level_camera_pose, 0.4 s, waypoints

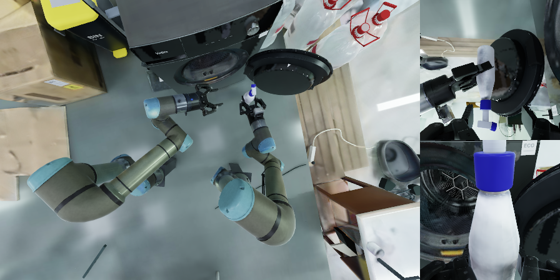R 167 844 176, -20 47 86, 97 1 22, 55. L 3 704 148, 84 48 24, -29 2 96, 66. Camera 1426, -5 100 -7, 100 5 0
R542711294480547586597501522055 L501676287584548524471502596066

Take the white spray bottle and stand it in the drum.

R525711295469547583594501535015 L509677289587546519479501598066
